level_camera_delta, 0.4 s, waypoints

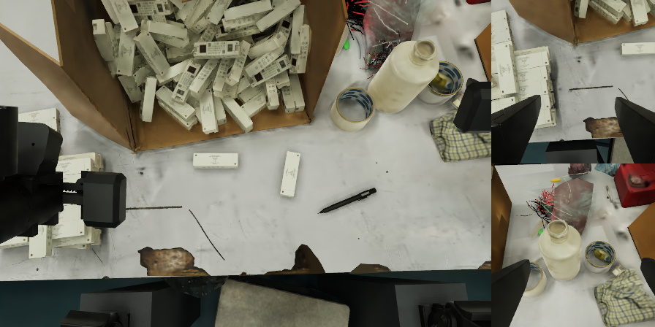R 364 472 247, -2 62 79, 100 1 1, 86. L -234 491 107, 2 92 38, 100 0 -7, 60. Camera 769, 0 96 27, 100 0 0

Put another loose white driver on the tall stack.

R500500500500500500500 L584545575496504500501
